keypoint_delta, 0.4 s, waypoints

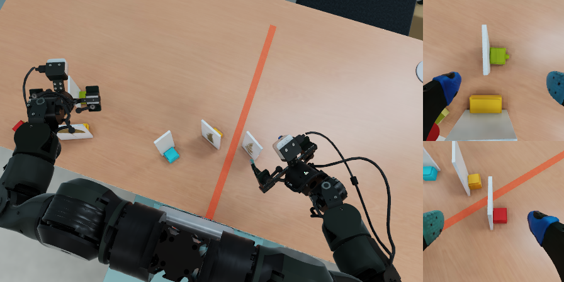R 136 909 224, -54 57 62, 78 5 62, 87. L -353 929 378, -5 84 54, 100 2 6, 92. Camera 1050, 0 96 27, 100 0 0

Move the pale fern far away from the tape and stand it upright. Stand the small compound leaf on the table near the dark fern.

R500500500497500497504501503 L480499506499497510491497500
